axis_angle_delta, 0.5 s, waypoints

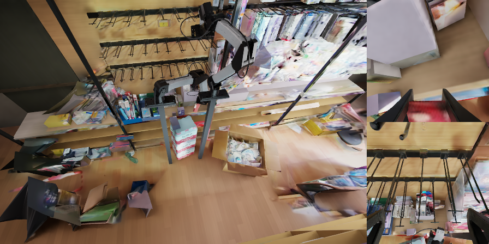R 274 -132 806, 83 -1 -55, 0 -100 2, 98. L 277 -182 174, 70 9 -71, -17 -94 -29, 34. Camera -742 163 1234, 59 -11 -80, -18 -98 0

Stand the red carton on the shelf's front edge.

right position: 0.0 0.0 0.0; rotation: 0.67 -0.60 -0.44 0.1
left position: 1.3 0.2 -1.6; rotation: -0.77 -0.51 0.39 20.1; gripper: 3.0
